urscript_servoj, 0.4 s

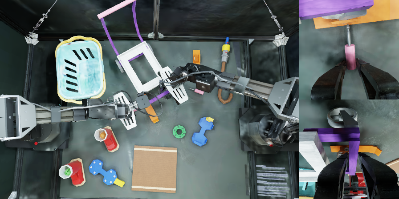R joints -28 17 13 23 50 109, 141 -36 77, -18 30 -94, -86 -52 0, 14. L joints 10 13 34 8 29 -22, 74 102 21, 10 -22 -97, -91 -41 0, 14. Camera 3 7 866, 15 2 -99, 1 -100 -1
servoj([-0.4834, 0.2985, 0.2310, 0.4044, 0.8652, 1.8974]) # right
rq_move(195) # right
servoj([0.1718, 0.2269, 0.5958, 0.1359, 0.5076, -0.3827]) # left
rq_move(196) # left

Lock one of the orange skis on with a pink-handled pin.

servoj([-0.4819, 0.3094, 0.2369, 0.4018, 0.8732, 1.8975]) # right
rq_move(255) # right
servoj([0.1800, 0.2397, 0.5784, 0.1320, 0.5132, -0.3746]) # left
rq_move(255) # left
